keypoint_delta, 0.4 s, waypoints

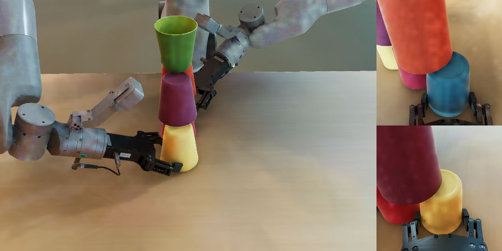R -39 536 554, 86 44 28, 31 0 -95, 68. L -8 536 730, -66 43 -62, -69 0 73, 66. Camera 556, 0 64 77, 100 0 0

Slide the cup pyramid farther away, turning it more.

R501500499502502491495503512 L500500500507500492493500508
